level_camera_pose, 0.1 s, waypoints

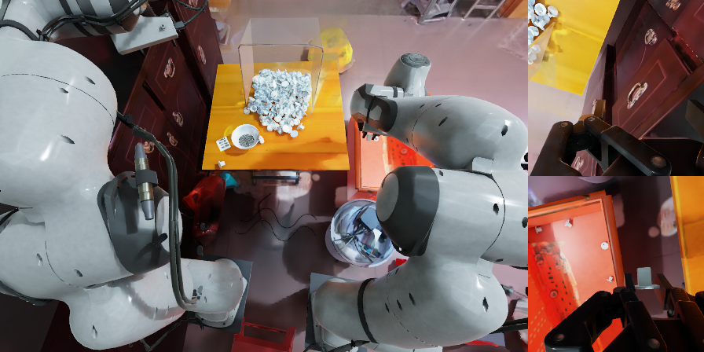R 354 782 479, 2 100 -1, -95 2 31, 31. L -335 449 589, -12 94 32, -94 0 -35, 89. Camera 845, -6 92 38, 100 7 0
R588695370502600499405502531031 L416612397488594532406500465089

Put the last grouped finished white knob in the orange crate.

R608698364500600500409500541000 L416612397488594531406500466089
